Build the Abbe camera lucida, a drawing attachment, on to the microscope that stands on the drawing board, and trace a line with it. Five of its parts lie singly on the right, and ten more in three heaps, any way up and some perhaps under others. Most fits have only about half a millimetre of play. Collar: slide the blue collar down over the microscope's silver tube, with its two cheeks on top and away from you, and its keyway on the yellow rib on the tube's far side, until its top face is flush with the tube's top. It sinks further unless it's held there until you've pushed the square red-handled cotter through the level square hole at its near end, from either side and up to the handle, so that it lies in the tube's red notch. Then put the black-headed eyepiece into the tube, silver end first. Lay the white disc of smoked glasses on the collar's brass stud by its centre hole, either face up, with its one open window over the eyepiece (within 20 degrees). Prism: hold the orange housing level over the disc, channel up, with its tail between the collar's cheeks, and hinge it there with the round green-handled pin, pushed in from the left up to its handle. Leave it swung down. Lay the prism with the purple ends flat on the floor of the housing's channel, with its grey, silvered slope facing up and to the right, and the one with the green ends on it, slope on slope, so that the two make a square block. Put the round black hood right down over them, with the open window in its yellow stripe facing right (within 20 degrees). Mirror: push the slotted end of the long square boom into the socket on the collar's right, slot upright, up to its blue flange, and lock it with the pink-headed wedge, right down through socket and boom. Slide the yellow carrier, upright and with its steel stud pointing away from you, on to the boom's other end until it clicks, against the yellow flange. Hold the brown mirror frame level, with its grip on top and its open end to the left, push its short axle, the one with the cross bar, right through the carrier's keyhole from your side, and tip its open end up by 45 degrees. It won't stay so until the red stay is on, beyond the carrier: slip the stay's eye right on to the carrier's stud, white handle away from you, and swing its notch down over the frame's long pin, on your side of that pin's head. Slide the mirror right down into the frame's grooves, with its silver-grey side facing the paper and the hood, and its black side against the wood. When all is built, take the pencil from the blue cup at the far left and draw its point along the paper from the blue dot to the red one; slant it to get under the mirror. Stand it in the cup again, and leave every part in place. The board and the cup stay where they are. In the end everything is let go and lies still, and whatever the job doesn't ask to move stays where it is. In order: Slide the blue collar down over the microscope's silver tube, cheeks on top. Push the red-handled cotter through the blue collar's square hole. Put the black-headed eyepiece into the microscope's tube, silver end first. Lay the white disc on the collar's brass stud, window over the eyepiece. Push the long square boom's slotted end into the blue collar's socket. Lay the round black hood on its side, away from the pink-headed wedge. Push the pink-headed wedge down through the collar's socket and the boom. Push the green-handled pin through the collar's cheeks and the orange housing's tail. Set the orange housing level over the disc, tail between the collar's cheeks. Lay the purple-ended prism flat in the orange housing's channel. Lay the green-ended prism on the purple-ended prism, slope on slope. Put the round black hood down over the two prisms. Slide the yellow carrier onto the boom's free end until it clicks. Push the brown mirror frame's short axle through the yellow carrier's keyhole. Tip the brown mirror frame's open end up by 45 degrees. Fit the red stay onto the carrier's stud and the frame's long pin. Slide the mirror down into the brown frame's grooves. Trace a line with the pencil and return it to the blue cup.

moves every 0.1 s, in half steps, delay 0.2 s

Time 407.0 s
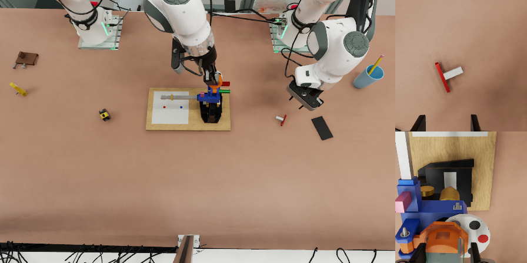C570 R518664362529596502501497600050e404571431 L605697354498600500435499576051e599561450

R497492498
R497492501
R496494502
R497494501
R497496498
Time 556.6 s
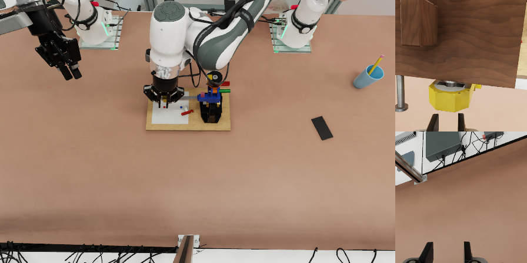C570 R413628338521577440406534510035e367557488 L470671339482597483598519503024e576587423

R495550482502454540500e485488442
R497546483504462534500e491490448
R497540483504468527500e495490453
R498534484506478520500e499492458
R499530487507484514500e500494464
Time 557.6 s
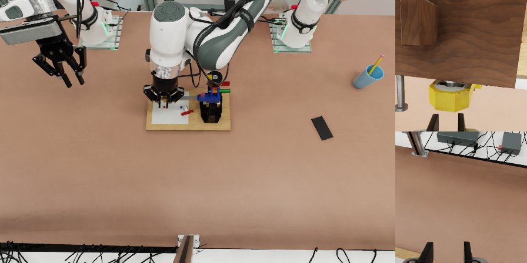C570 R411634337516580443403503477035e362555481 L470671339482597483598519503024e576587423

R502516489505496503500
R502508494
hold
R499496502
R498496506
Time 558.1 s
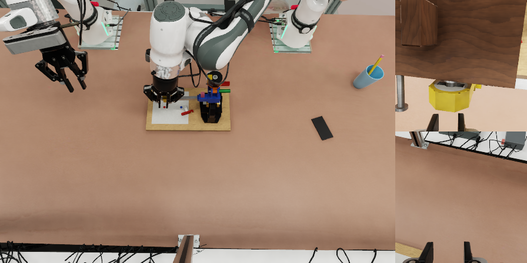C570 R412637335516583446403501474035e363554477 L470671339482597483598519503024e576587423

R498496506
R498498506
R498498506
R498498506
R498498506
R498498506
R498498506
R498500506
R498502506
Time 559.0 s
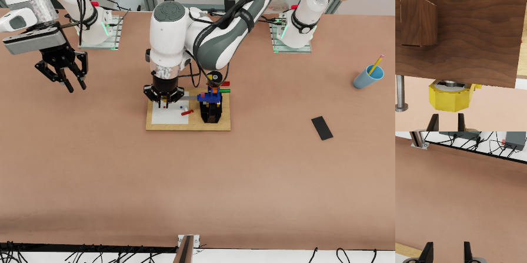C570 R412637334516583446403501474035e363554477 L470671339482597483598519503024e576587423

R499502504
R498504503
hold
hold
hold
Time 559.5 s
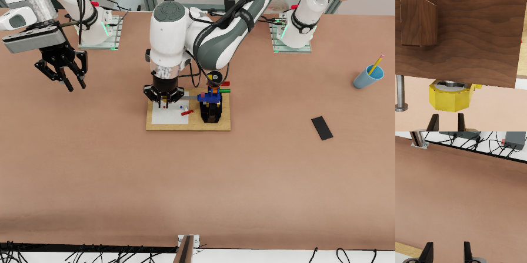C570 R411637335516583446403501474035e363555477 L470671339482597483598519503024e576587423

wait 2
L502492501
L503482502
L509464508
L516448515
L533428529497498498506
L549412542496496495506
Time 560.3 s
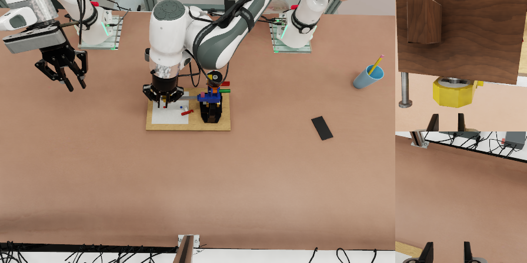C570 R411637335516583446403501474035e363555478 L470670339482597483598519503024e577586424

L573408564491490492506
L591412587487486487500
L598430598485484486500
L602444600487484487500
L600458595486486488500
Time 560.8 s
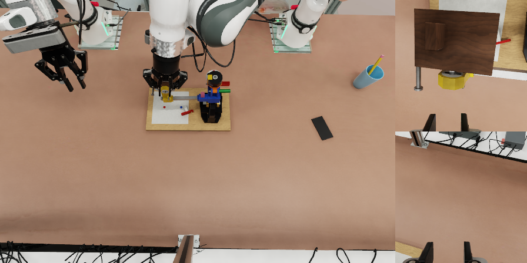C570 R411637335516583446403501474035e363555478 L475654344485596477598517505030e582577430

L596472594488486490500
L590482595486484488500
L583488595488486490500
L573502601488486490500
L564514602485486490500
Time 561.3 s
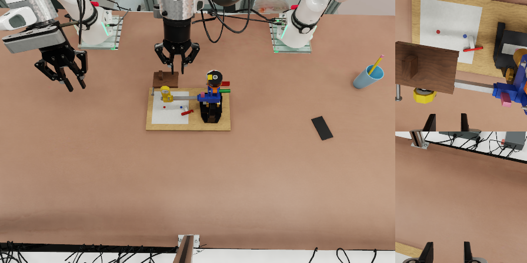C570 R411637335516583446403501474035e363555478 L486646359494594466599511512030e592565442

L557520592487486491500
L542540585487486491500
L532556579487486491500
L525560567488488490500
L515572553488488490500
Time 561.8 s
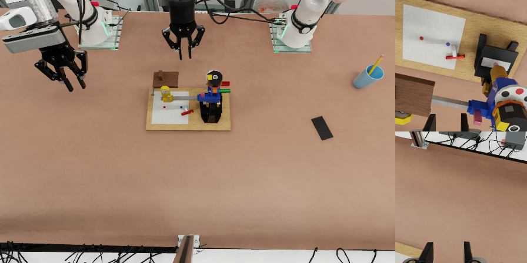C570 R411637335516583446403501474035e363555478 L492648375503590458598506520030e597562449

L505582537488488490500
L496588524487486491500
L491596511485486490500
L487598501485488490500
L482592495485488490500
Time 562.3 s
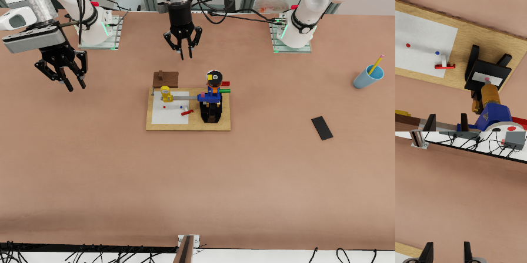C570 R411637335516583446403501474035e363555478 L492662383512586451596503527030e592564450

L479590484487490491500
L478588476488490492500e432556477
L479586470490492493500e434558476
L481586464493494496500
L484586458495496497500
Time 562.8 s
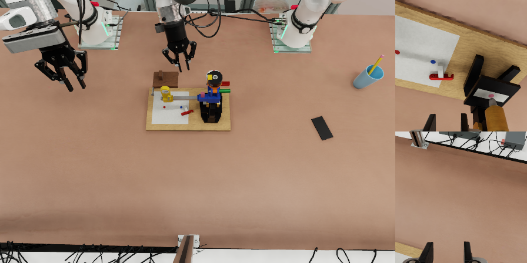C570 R411637335516583446403501474035e363555478 L488680382519582446594500533030e579572448

L485584454
L484584451
L487578451
L489570452
L491550463
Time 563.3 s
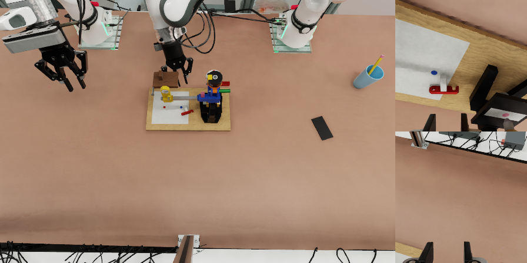C570 R411637335516583446403501474035e363555478 L486696375523580445594498535030e570582443

L494538470
L495530475
L497526476
L498524477
L499524480
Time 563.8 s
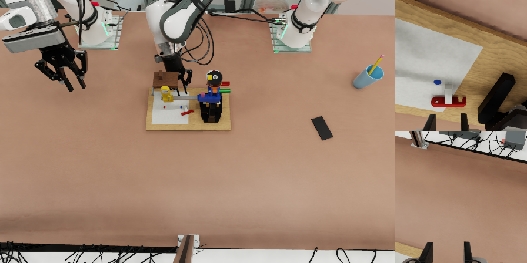C570 R411637335516583446403501474035e363555478 L486705369523580445593498536030e566589439

L498518484
L500516486
L500516486
L501516484
L501516484
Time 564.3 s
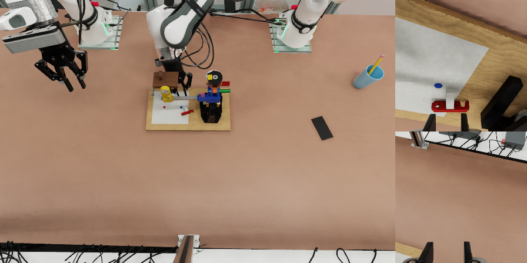C570 R411637335516583446403502474035e363555478 L486709367523580445593498536030e565591438

L502512487
L500508488
L500506493
L499504494
L499502494
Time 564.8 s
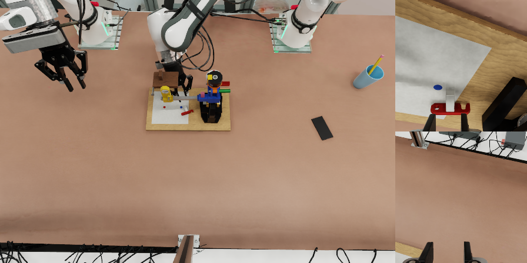C570 R411637335516583446403501474035e363555478 L486710365523580445593498536030e564592437

L499502494
L501504496
L502502497
L504502501
L503500502
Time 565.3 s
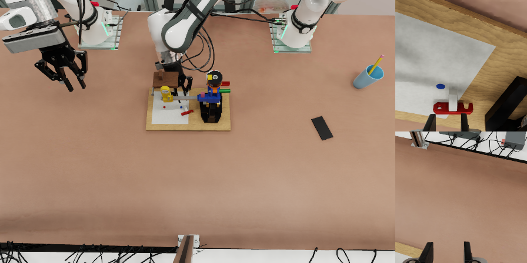C570 R411637335516583446403501474035e363555478 L485711364522580444594499535030e564592437

L504498505
L504498505
L504498505
L504498505
L505498503
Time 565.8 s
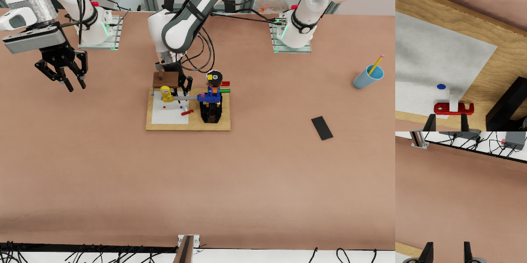C570 R411637335516583446403501474035e363555477 L485711364522580444594499535030e564592437

L504498501
L504498501
L503496499
L502496501
L501496503
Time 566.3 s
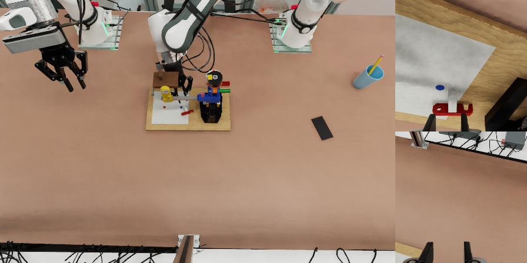C570 R411637335516583446403501474035e363555477 L486711364522580444594499535030e564592438

L501496503
L503504499
L505512496
L510524492498502499500
L510532488498504499500
L509536482
L507538483
L501532484
L499530483
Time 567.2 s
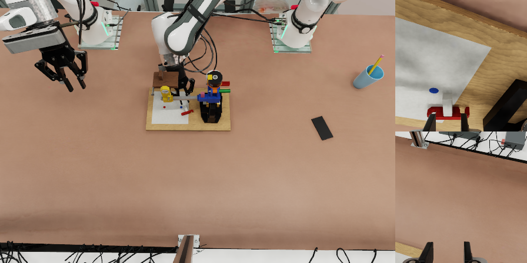C570 R411637335516583446403501474035e363555477 L488714363521579443594499534030e564593437

L497528483
L496528481
L495524482
L493526481
L494526480
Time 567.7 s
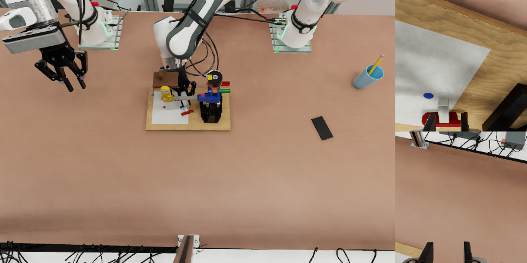C570 R411637335516583446403501474035e363555477 L489717362522579443594498533030e563594437

L493524481
L492522483
L491518485
L488516485
L487514487
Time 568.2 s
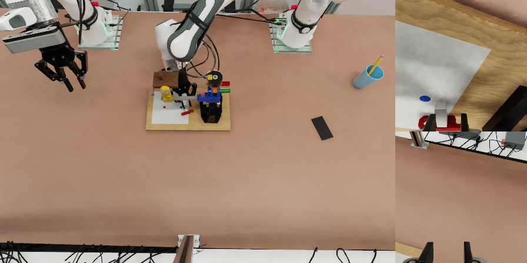C570 R411637335516583446403501474035e363555477 L490719361522579443594498533030e563595436

L487510491
L489506495
L493502500
L496500502
L501496503
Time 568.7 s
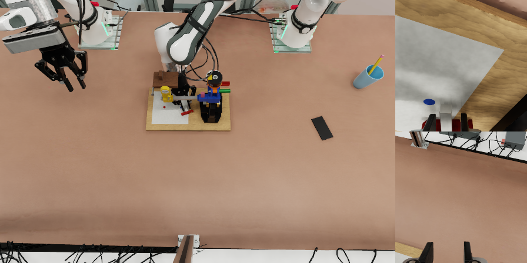C570 R411637335516583446403501474035e363555477 L489721359521579443594499533030e562597435

L503496502
L506496502
L506496502
L506496502
L506496502
L505496503
L503496502
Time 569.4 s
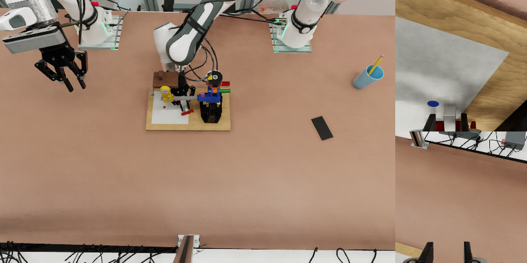C570 R411637335516583446403501474035e363555477 L488721359521579443594499533030e562598435

L503496502
L502496501
L502496501500502500470
L502496501500502500470
L502496501500502500472
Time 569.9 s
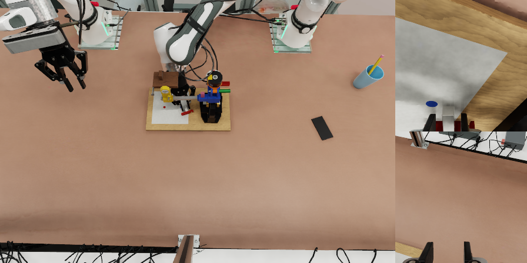C570 R411637335516583446403501474035e363555477 L488721359521579443594499534029e562598435

L503498502500500500488
L503500502500500500489
L503500502500500500489
L503500502
L503500502
L503500502
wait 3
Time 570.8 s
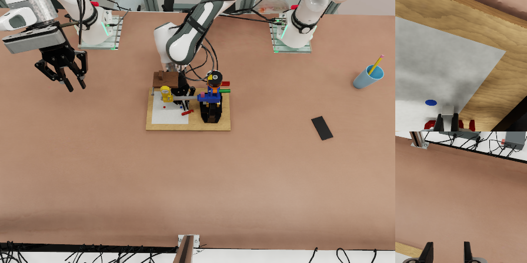C570 R411637335516583446403501474035e363555477 L489721359521579443594499533012e562597435

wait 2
L496492502
L497484505
L493470514
L492456523
L494440539
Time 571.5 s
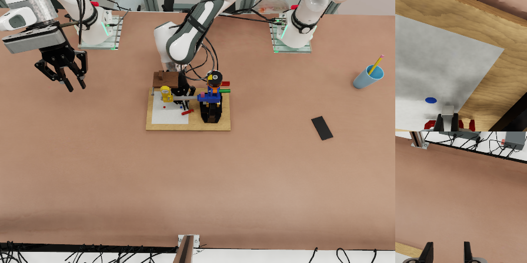C570 R411637335516583446403501474035e363555477 L489720359521579442594499533012e563596435

L499428552
L514416566
L529408576
L552404582
L570400587
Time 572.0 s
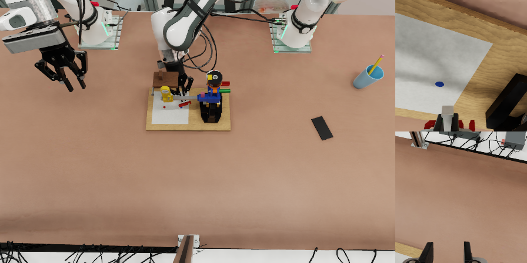C570 R411637335516583446403501474035e363555477 L486708366519579441595500532012e566589439

L588400589
L597400590503494499490
L603404587504492501490
L605408584503490502490
L601420576505482503490
